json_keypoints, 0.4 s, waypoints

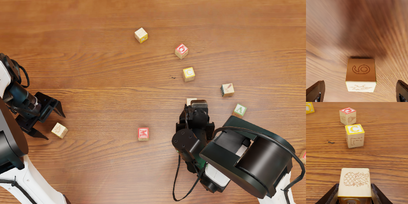R 318 -62 24, 93 0 -37, 1 -100 2, 29. L 265 328 41, -24 -35 -91, 85 -52 -3, 72. Camera 12 33 907, 35 2 -94, -1 -100 -2
{"right": {"points": [206.7, -62.9, 68.3, 318.1, -38.0, 23.7, 318.6, -87.0, 24.5]}, "left": {"points": [294.1, 369.9, 149.5, 304.4, 304.4, 39.5, 226.2, 351.9, 42.0]}}

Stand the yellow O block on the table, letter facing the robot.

{"right": {"points": [208.8, -57.9, 62.2, 321.3, -39.8, 20.4, 321.4, -76.1, 20.6]}, "left": {"points": [291.5, 366.4, 136.5, 302.7, 298.5, 27.9, 224.1, 347.1, 28.7]}}
